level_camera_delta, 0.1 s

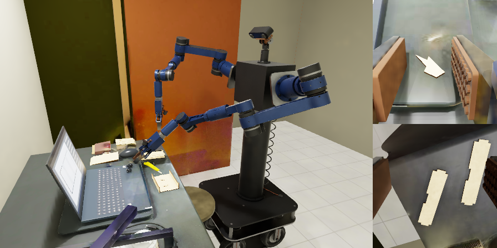R -169 538 1423, 0 100 -1, 0 -1 -100, 59. L -267 610 1129, -73 64 -24, -31 0 95, 30. Camera 641, 0 34 94, 100 0 0

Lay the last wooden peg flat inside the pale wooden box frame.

R500500500500500500501 L500500500500500500499
